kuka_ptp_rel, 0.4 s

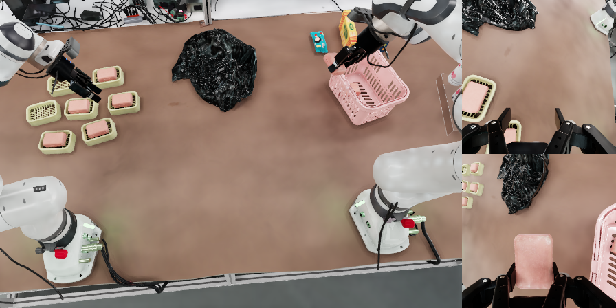R joints -5 -19 3 -143 37 117 -44, 422 -416 270, 0 52 -86, 39 -79 -48, 55. L joints 11 -1 -10 -133 -37 109 87, 429 406 215, -23 -58 -78, -86 -25 45, 72. Camera -288 -18 1116, 45 -2 -90, -8 -100 -2

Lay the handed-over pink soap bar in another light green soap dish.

R: PTP_REL {A1 3.10, A2 4.15, A3 0.17, A4 1.44, A5 11.88, A6 -0.83, A7 -4.68}
R: GRIP(13.7)
L: PTP_REL {A1 -0.78, A2 3.44, A3 -1.31, A4 2.91, A5 -8.93, A6 -2.78, A7 -4.27}
L: GRIP(75.9)
